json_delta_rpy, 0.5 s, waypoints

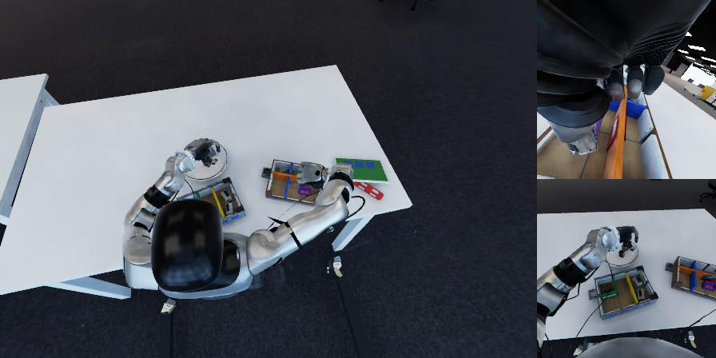R 267 -309 61, 27 -8 -96, -34 -94 -2, 54, tips -16 -63 136, -16 -132 133, 0 -81 80, 14 -82 76, 29 -85 72. L 383 -14 119, 2 -54 -84, 95 -24 18, 27, tips -7 72 134, -10 113 132, 0 80 80, 14 84 74, 31 84 74. Camera -142 -125 831, 50 -6 -87, -14 -99 0

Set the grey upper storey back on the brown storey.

{"right": {"position": {"x": -13.9, "y": 56.5, "z": 30.0}, "rotation": {"roll": -2.1, "pitch": 2.5, "yaw": 9.6}, "grip": 0.25, "thumb": {"thumb_x": 4.9, "thumb_y": -15.9, "thumb_z": -3.6}, "index": {"index_x": 4.8, "index_y": 17.6, "index_z": -1.8}, "middle": {"middle_x": 0.0, "middle_y": 0.1, "middle_z": 0.2}}, "left": {"position": {"x": -0.3, "y": 0.0, "z": 0.2}, "rotation": {"roll": 0.0, "pitch": 0.5, "yaw": -0.4}, "grip": 0.37, "thumb": {"thumb_x": 0.2, "thumb_y": 0.8, "thumb_z": -0.3}, "index": {"index_x": 0.2, "index_y": -0.8, "index_z": -0.2}, "middle": {"middle_x": 0.0, "middle_y": 0.0, "middle_z": -0.1}, "ring": {"ring_x": 0.0, "ring_y": 0.0, "ring_z": -0.1}}}
